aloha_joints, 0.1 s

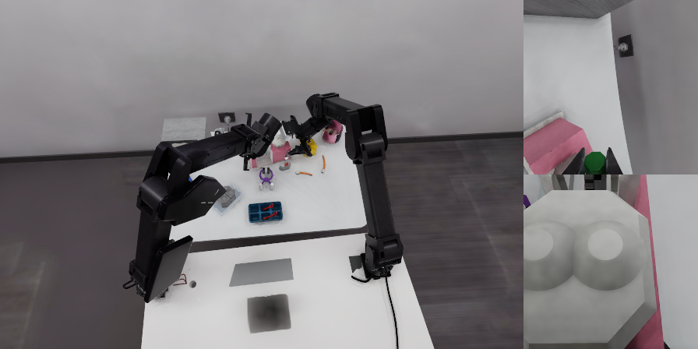R joints 9 147 111 -54 -44 -94, 448 -116 41, -13 70 -70, 98 19 1, 60. L joints -44 121 92 -37 -40 -121, 416 36 158, 64 22 -74, 77 -18 61, 12. Camera -115 12 931, 46 -3 -89, -10 -100 -2
[-0.771, 2.120, 1.609, -0.647, -0.691, -2.117, 0.13, 0.162, 2.561, 1.934, -0.948, -0.776, -1.639, 0.68]

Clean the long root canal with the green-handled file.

[-0.774, 2.073, 1.631, -0.702, -0.720, -2.108, 0.00, 0.162, 2.561, 1.934, -0.948, -0.776, -1.639, 0.22]
